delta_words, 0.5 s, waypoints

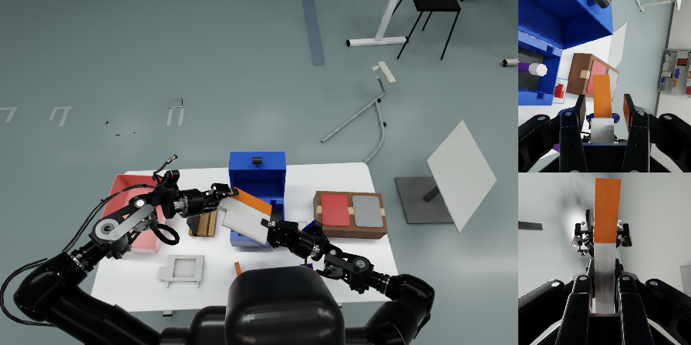R 4 839 292, -85 -40 33, -48 86 -19, 19. L -90 798 367, 76 52 39, 49 -85 19, 43. Camera 1157, -1 87 49, 100 1 0

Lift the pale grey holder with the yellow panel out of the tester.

R right 1 tipaway 0 close 19 L right 15 down 11 away 8 tipaway 0 close 3
